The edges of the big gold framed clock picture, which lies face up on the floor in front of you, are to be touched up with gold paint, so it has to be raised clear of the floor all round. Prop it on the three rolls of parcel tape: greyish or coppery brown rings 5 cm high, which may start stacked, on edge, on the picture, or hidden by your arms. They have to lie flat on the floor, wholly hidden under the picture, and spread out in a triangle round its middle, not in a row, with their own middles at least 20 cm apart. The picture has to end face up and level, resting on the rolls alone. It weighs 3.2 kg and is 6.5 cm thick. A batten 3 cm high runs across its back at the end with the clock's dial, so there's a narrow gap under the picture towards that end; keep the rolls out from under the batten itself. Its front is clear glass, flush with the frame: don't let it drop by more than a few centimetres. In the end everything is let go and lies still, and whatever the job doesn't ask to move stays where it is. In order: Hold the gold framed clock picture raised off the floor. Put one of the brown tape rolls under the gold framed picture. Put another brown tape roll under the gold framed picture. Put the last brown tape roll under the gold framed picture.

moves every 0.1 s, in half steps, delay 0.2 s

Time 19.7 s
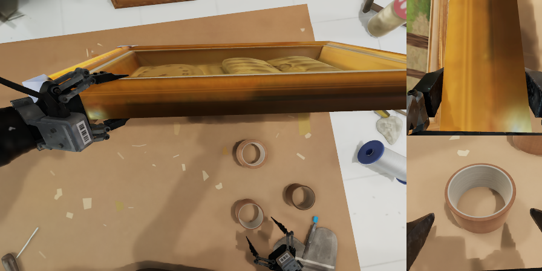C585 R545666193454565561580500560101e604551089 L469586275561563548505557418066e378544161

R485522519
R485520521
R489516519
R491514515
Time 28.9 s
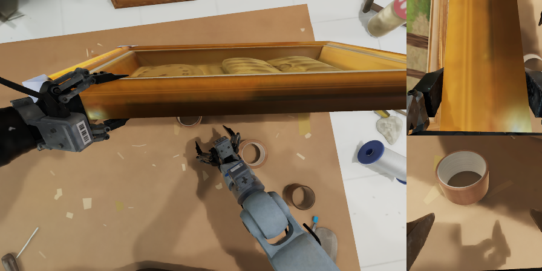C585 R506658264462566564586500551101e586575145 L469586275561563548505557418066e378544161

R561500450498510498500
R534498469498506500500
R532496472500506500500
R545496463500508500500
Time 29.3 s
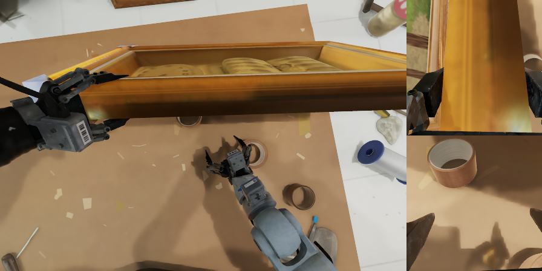C585 R515658257466567566589501546101e591574137 L469586275561563548505557418066e378544161

R559502450498510500500
R536500469498506500500
R534498469500506500500
R545496463500510500500
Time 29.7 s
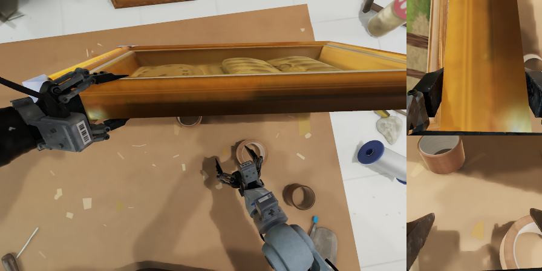C585 R524658249469567567591501541101e596571129 L469586275561563548505557418066e378544161

R561504450498510498500
R534498469500506500500
R536498471500506500500e509488463
R545496463498510500500
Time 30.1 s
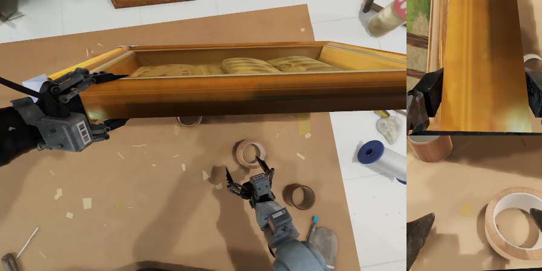C585 R533657242474568569593500536101e600568121 L469586275561563548505557418066e378544161

R561502452498510498500
R536498469
R536500469498506500500
R547496463500510500500
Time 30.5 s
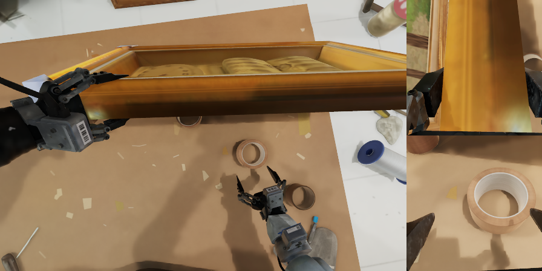C585 R543657234477568570595501530101e604563113 L469586275561563548505557418066e378544161

R561502452500510498500
R536502467498506500500
R536500469498506500500
R548496464500510500500
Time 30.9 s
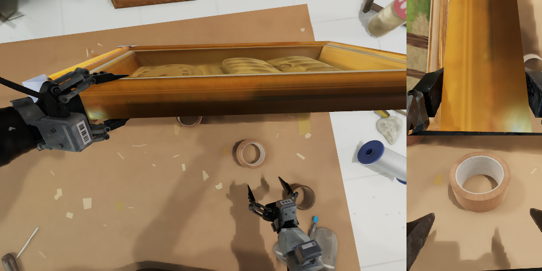C585 R551657228481569570597501525101e607559107 L469586275561563548505557418066e378544161

R561502452498510498500
R534500467
R536500469500506498500
R547498463500510500500
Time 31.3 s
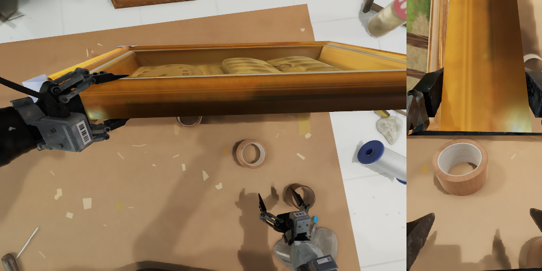C585 R560657220485569571598501520101e611554102 L469586275561563548505557418066e378544161

R561502450498510498500
R536500469
R536502469498506500500
R548500464498510500500
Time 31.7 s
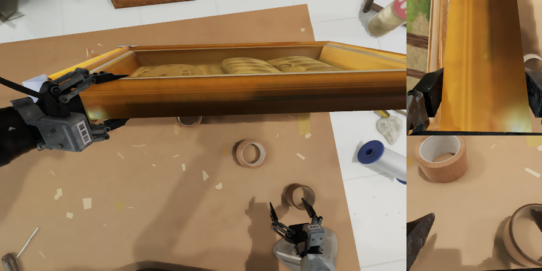C585 R569657213490569571599500514101e613548098 L469586275561563548505557418066e378544161

R555502458498508498500e508470471
R536500469e502480478
R533506480500506498500
R533510484500506498500
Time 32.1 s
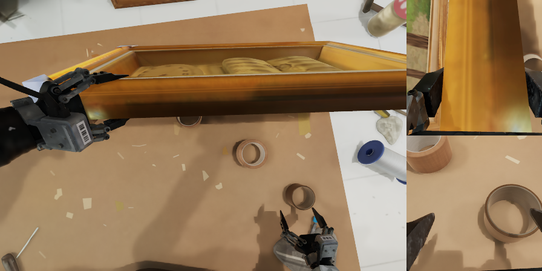C585 R577657207493570571600501509101e615544094 L469586275561563548505557418066e378544161

R531512484498506500500
R527510488
R522506492
R520506493500502498500
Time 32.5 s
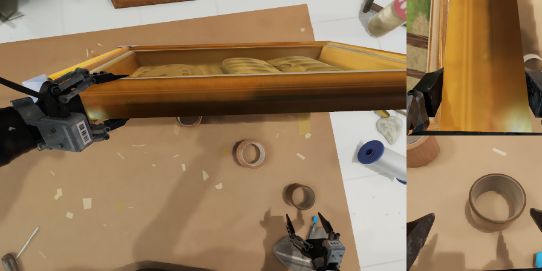C585 R582659204496570571600501505101e615542092 L469586275561563548505557418066e378544161

R517506491
R515506491500504500500
R516506493
R514504495
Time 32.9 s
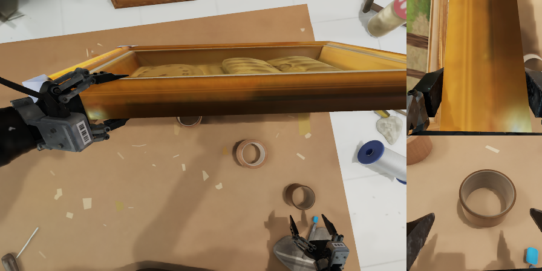C585 R585660203497570572600500503101e615541092 L469586275561563548505557418066e378544161

R510502497
R506502498
hold
hold
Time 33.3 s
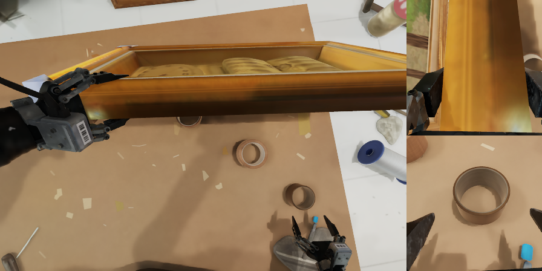C585 R587660202498570571600501503101e615543093 L469586275561563548505557418066e378544161

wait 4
R500520522
R499538540
R499540546
R502526530
R502520524
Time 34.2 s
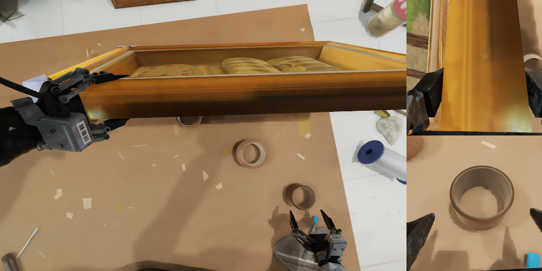C585 R587666207498570571600501503101e613547095 L469586275561563548505557418066e378544161

R500522524
R498520524
R499518520
R499514516
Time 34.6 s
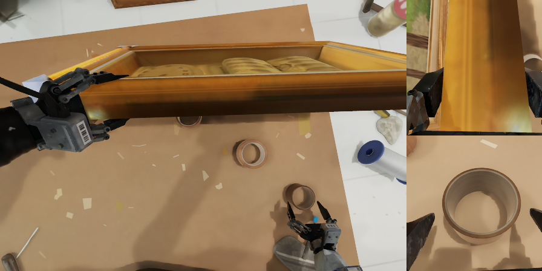C585 R587670212498570571600501503101e610552098 L469586275561563548505557418066e378544161

R499512514
R497510512
R497510512
R497510512
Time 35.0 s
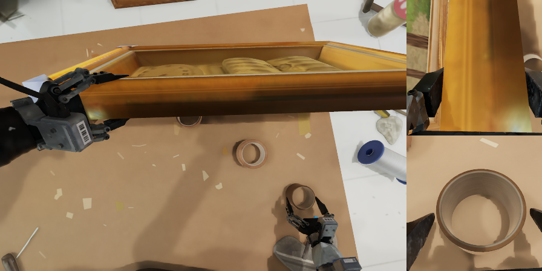C585 R587673214498570571600500503101e608555100 L469586275561563548505557418066e378544161

R499508510
R498504506
R498502504
R496500502
